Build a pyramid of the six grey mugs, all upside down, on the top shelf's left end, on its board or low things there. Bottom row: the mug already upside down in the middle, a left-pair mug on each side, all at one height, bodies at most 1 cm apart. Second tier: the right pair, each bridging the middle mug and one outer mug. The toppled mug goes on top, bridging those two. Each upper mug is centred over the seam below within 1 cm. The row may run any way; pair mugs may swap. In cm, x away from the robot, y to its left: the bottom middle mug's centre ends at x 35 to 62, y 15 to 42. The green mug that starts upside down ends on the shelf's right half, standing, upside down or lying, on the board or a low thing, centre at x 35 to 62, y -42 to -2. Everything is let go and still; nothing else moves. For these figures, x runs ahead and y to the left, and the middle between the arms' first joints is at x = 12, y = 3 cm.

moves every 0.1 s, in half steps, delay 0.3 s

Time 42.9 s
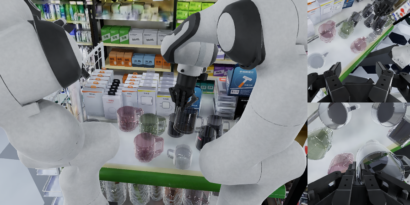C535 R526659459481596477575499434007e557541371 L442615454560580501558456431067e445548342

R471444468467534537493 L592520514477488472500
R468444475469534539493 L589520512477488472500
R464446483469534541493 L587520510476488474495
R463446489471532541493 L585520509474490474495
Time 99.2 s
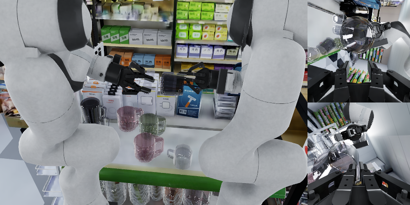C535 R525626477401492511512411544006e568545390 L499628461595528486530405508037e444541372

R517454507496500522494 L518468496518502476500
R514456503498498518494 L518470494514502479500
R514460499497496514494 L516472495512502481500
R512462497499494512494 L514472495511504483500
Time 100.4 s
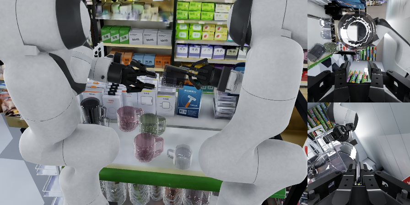C535 R528620480403480514524415546006e568546393 L502624462598518488517402498037e443540374

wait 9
R498502498
R498504498
hold
hold
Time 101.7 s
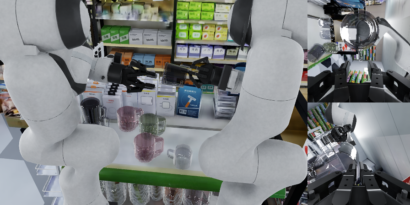C535 R528619480403479514525415546006e569546392 L502623461598517488517401498037e443540374

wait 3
L514500501496498500500
L530500499
L546500500492498503500
L558502499490498505500
L554506503493498507500
L549506508492498505500
L537506513494498505500
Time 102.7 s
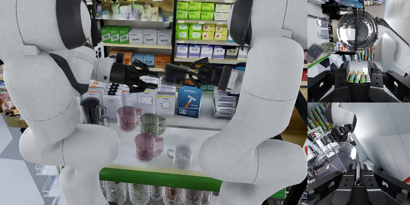C535 R528619479403479514525415546006e569546392 L505623461598516487516401499037e443540374

L530508517496496504500
L520508518496496504500
L514506517
L509506515
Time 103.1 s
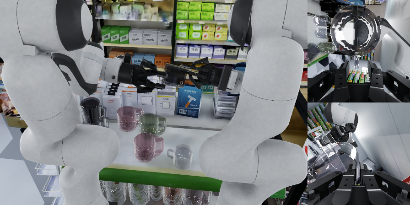C535 R528619480403480514525415546006e569546392 L512623461598516487516401502037e444540374

L509504513
L509504513498498504463
L509502511498500504463
L507500509500500502466
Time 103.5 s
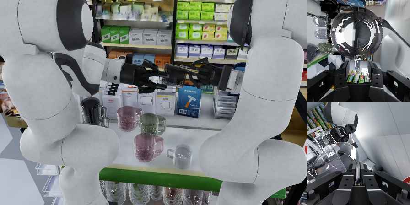C535 R528619480403480514525415546006e568546392 L513624462598516488516401502037e445540375

L505500506500500502475
L502500504500500500484
L502496502500502500487
R500502498500498500524 L502496502500502500487
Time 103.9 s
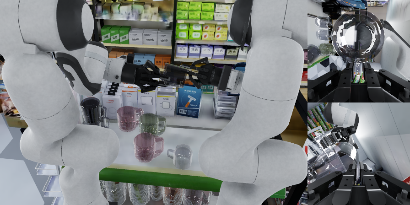C535 R528619480403480514525415546006e568546392 L514625463598517488518402503015e445540375

R500502498500498500524 L502496502500502500487
R500502498500498500523 L502496502
R502502498498498500514 L500496500
R525510492500498498505 L474492500
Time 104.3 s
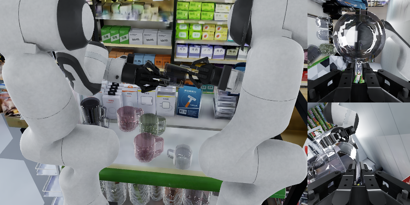C535 R528619480403480514525415546012e568546392 L514625463598518488518402503013e445540376

R547518486 L450488500
R539530466505490488500 L433488492491500509490
R526540450510484477500 L424488483481502516490
R498546436517476468507 L433488470474504522490
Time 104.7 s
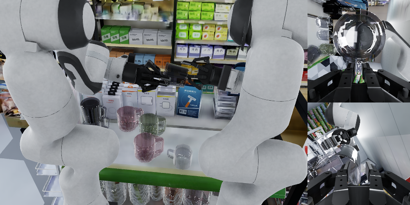C535 R528619479403480513524415546031e569546392 L514625464598518488519402503013e445540377

R478546430521472464507 L446486461470504525490
R480534452518480472500 L465484463478502518490
R475534450519478470500 L468486461478502520490
R477540442523476468500 L466490459474500524490
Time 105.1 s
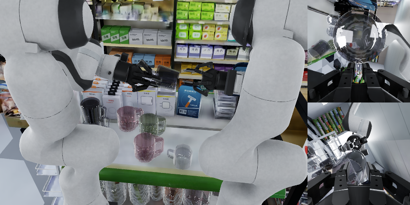C535 R530625471401490503510411545035e569545391 L506626464595527485529405512013e444540375

R480548430527472465506 L458496458471498533490
R483550425529468465506 L454496458469496537490
R489550425531466467508 L450496462471492539490
R495548426531466467500 L449498464471490539490
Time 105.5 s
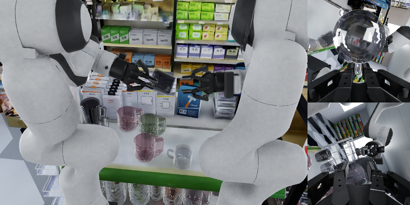C535 R527630462401505489491407537039e568544387 L502627461591536481540412525013e444541371

R504548431533464469505 L447500467473488540490
R508548435534464471500 L445504469476486542490
R515548438534462475505 L441504473476484542490
R519548442534462475500 L440506475478482542490
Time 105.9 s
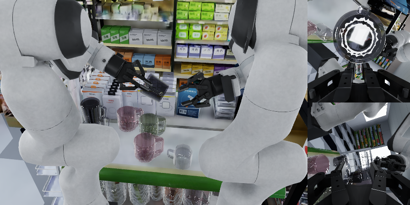C535 R526636451407524473470407520048e566543382 L496627457584549476555426539013e445541366

R523548446534460477506 L438506479480480544490
R526546450532458479500 L436508480480480544490
R528546455532458481505 L434508484482478544490
R531546461532456481500 L432508486484476544490
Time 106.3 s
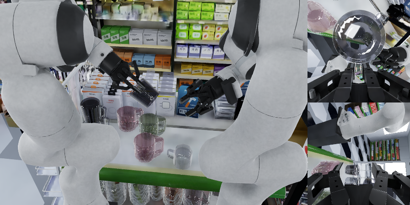C535 R528643442418541460456410499054e565541377 L489629455574562474565444552013e447542361

R533546467533456483506 L431508490488472545490
R535544469533454483500 L431510492490472545490
R536544475531454485500 L429510494492470545490
R538544479531452487500 L427510494492468545490
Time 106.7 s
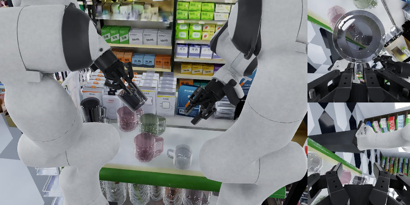C535 R533649436433555451450417475060e564541373 L481630454562574474569465563013e450543358

R537544483531452489505 L425510497494468545490
R537544487529450489505 L426510499496466545490
R537542491529450489506 L424512501500466544490
R536542495527448492500 L424512503502464544490
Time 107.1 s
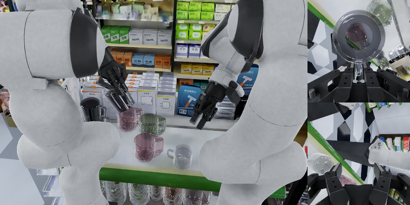C535 R539654433451568446452427452063e563541371 L472631455549584477565483574013e453544355

R534540499527448492505 L424512503504464542490
R534540501526448494500 L422514501504462542490
R533540505526448494500 L422516501508462539490
R531542507524448494500 L422520501509462539490
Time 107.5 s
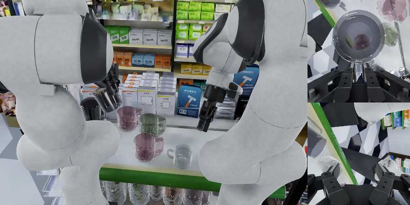C535 R545660432469578445463437432070e562541369 L464632457534592482554496584013e457545353

R527540512524446494505 L424526499511462537490
R525540514522446494505 L425530497511464537490
R522540516522446496506 L429542496511466535490
R518542519520444496500 L431552496511466533490
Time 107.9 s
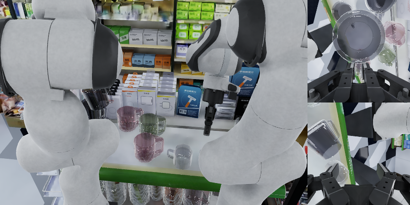C535 R550665434486585449480447417074e561540369 L455633461520597490538502593013e461546351

R516548521518444496500 L441570491510474527490
R514552521518446496500 L451582486508482521490
R509544515512460499500 L460568481503488516490
R505552512508468499500 L468562481501492512490
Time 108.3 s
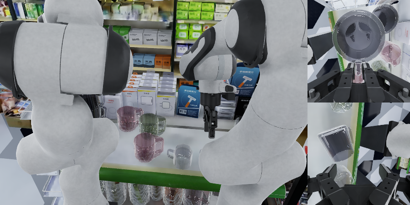C535 R553670437502590457502457410081e560540369 L449638464508600497522501598013e465547350

R505556510506472499500 L473556486501496508490
R505558510504474500500 L475552490501498506490
R503556508502478500500 L477550490
R501546506500484500500 L479542488
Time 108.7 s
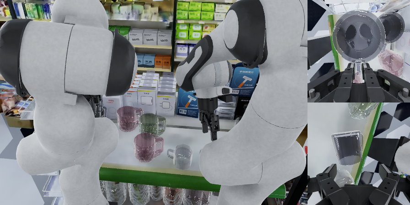C535 R555675440512593466519464409081e559541370 L446647463502600499517500599013e466547351

R500540504500488500500 L479536490
R500536502500492500500 L481532490
R500534498 L481530490
R500534498 L481530488
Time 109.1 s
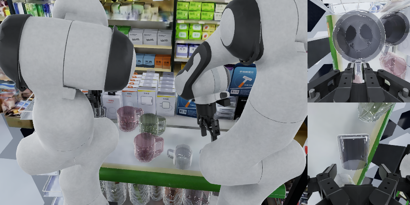C535 R556681442516594469527466410081e559541374 L446652463502600499517500599013e466547353

R498534496 L481530488
R500534498 L481528488
R500528498 L483524487
R500524498 L483520487
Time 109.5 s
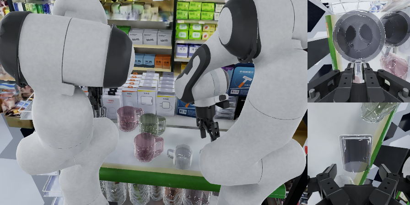C535 R556684442516594470529467410081e558541376 L445655463501600499517500599013e465546355

R500518498 L483516487
R500516498 L483514487
R500514498 L483514487
R500514498 L485512489
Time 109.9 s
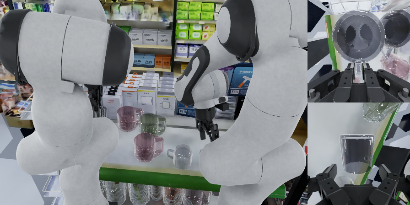C535 R556686442516594470530466411081e558542378 L445656463501600499517501599013e465545356

R500514498 L489506491
R500510498 L493500495
R500506498 L498496498
L498494500
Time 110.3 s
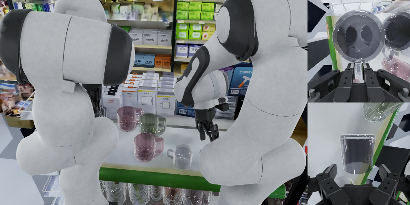C535 R556687442516594470530466411081e558542379 L444658462501600499516501599013e465546356

L500494500
L500496498
hold
hold
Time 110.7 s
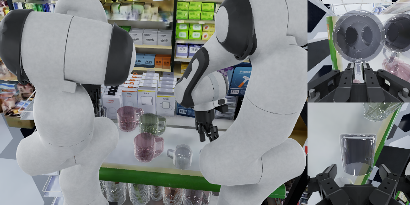C535 R555688442516594470530466411081e558542381 L443658462500600499515501599013e466546356

hold
hold
hold
hold
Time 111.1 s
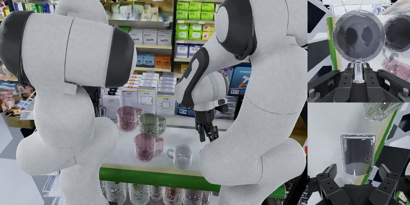C535 R555688442516594470530466411081e558542381 L443658462500600500515500599013e466546355

hold
hold
hold
hold
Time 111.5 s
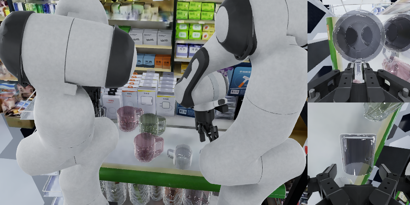C535 R555688442516594470530466411081e558542381 L443658462500600500516500599013e466546355

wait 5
R501510494498500500493 L500510502
R503520492498500500493 L502520502
R503528490498500500507 L502528504
R505538490500500500512 L503536506500500502490
R505544490500500500508 L503542510
R507546489 L503544512
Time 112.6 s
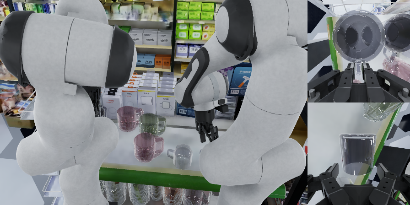C535 R556688441516594470530466411075e558542380 L443658461500600499516501599013e466546356

R509546491 L503542514
R509546493 L501542514
R509546493 L501538514
R511546493 L501536512
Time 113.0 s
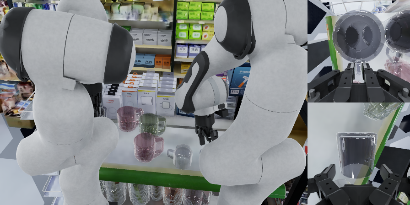C535 R556692439517594470531466411085e558543383 L444663461499600499517501599013e465545358

R511546493 L501534512
R511546493 L501532512
R510536495 L501524510
R510526499 L501518510
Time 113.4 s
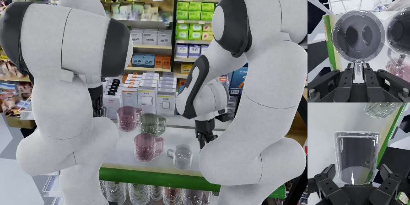C535 R556697438517594470531466411085e558544386 L444667461500600499517501598013e464544362

R508518501 L501512510
R508514503 L501510510
R508512503500504500460 L501508510502496504519
R508514503500504500460 L501508510502496504519
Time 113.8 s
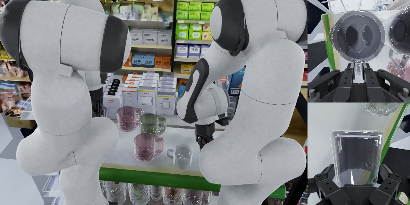C535 R557700437517594470531466411085e558545390 L444669462500600498517502598013e463543364

R508512501500502500460 L501508508500496502519
R506510501500502500460 L500506504500498502512
R506510501500502500460 L502496500
R506510499498502500460 L504484500
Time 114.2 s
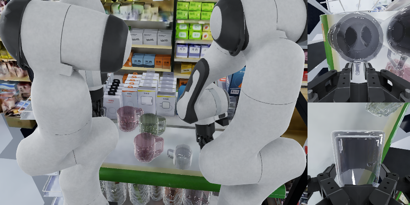C535 R557700437517594470531466411079e558545390 L444669463499600500517500599025e463543364

R506484499 L508470497
R506458499 L510458497
R504428500 L508448495
R502398500 L507442491
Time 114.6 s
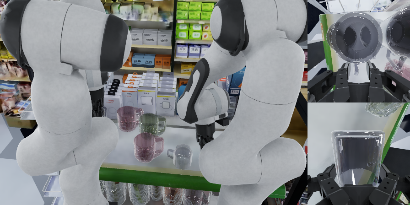C535 R557700437517594470530466411079e558545389 L444670463499600500516500599032e463543365

R498376502 L503440490
R494396503 L503452488e523514460
R493378495498494502490 L499438486e524518454
R491360487494490499490 L499424486
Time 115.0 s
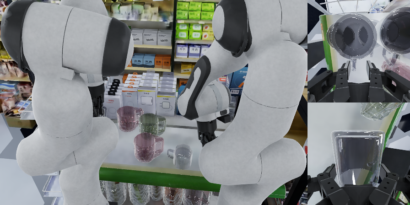C535 R559695437518593469529465411079e558543385 L445665464498600501516499599032e465544362

R496356476487480489490 L505406492493500495500
R496358472482472483490 L510392497493500493500
R501380470478464476490 L527394506491498487500
R509402471475462470490 L539402511486498483500
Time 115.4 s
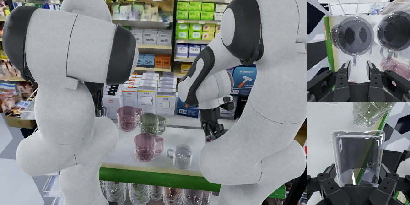C535 R560680437520593468529463412079e559541371 L445658464498600501515500599032e467546358

R516420477475462466490 L556414517484498479500
R521430484475462466490 L568424520482496476500
R521432492477462464490 L576432523481498472500
R522432500477462462490 L583436525479498470500
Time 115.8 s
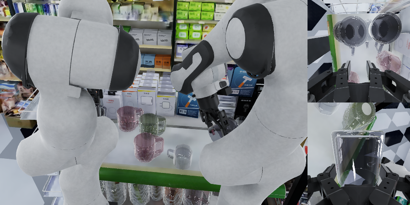C535 R562665434537586464536451420079e559540361 L448645466502600498514502599032e468547355

R519432510478462460490 L587438526477500470500
R518432517480464460490 L589436526477502470500
R514432525482464457490 L592436524477502470500
R511432529482466457490 L594436522479504470500
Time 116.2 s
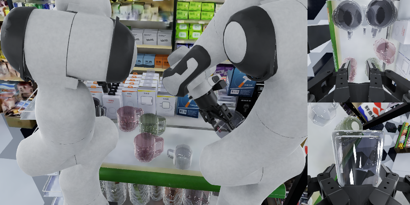C535 R567658432558573466538438432079e557540362 L457636470513599492512506599032e466545359

R505432536486466455490 L594436520479506470500
R502432540488466455490 L594436516479506472500
R494432545492468453490 L594434514479508472500
R488432547496468452490 L594434514479508472500
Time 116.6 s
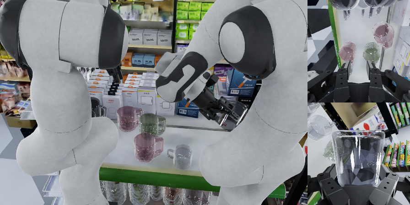C535 R571651436578558474536426443079e555541365 L469629475526596485513512598032e462543367

R479432552500470452490 L593432512479510472505
R473432555502470452490 L593432510479510472505
R465432555506470451490 L591432508479512472500
R457432556508470453490 L591432506479514472500
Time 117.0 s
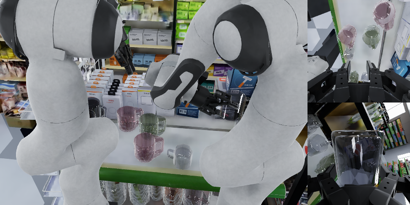C535 R572644443592539489529418451079e553541369 L481621478537590479517516597033e458541374

R449432557512472453490 L591430504479516472500
R441432555514472453490 L591430504479516472500
R431432554516472454490 L591428502479518472500
R424434553518470456490 L588428500479518472500
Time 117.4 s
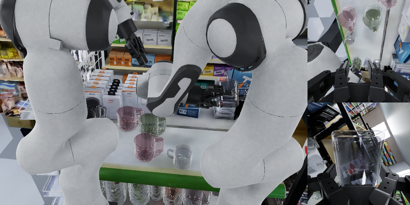C535 R569637452598518507519414453079e549542376 L494614481547583471522520595037e455541381

R416434548520470458490 L586428496479520472500
R411434542523472460490 L582428495479520472500
R428446526519482470490 L560440493484516477500
R426446521520482472490 L553444491486516479500
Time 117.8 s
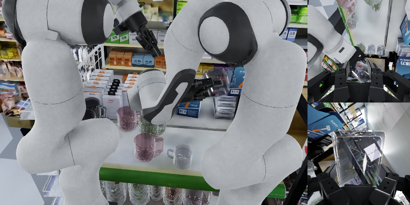C535 R561630462597497525511415449079e546544383 L506606482555574463530524592037e453541389

R425446519522482472490 L549446490486518481500
R429446514520484474490 L543448486488516483500
R432450508520486478490 L539454487489516485500
R438454503518490480490 L531458485489514487500
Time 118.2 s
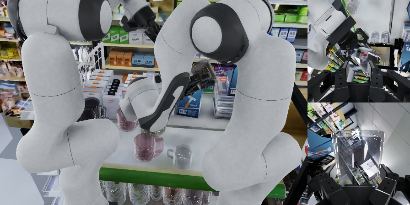C535 R551625468590481538507418443079e542546389 L516600483561566456538525589037e451543396

R446456499517492482490 L525462486491512489500
R452458498517494484490 L521466484491512491500
R459460496515496487490 L517468484493512493500
R469464493511500489490 L513472483493510495500
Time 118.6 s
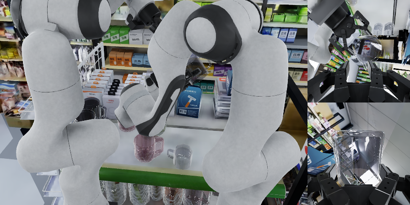C535 R542621471584470546506422438079e539549392 L521596483563561451543525587037e450544400

R473464490511500491490 L513472483493510495500
R473464490511500491490 L511472483493510495500
R471462489511500491490 L513472483493510495500
R471462489511500491490 L513472483493510495500
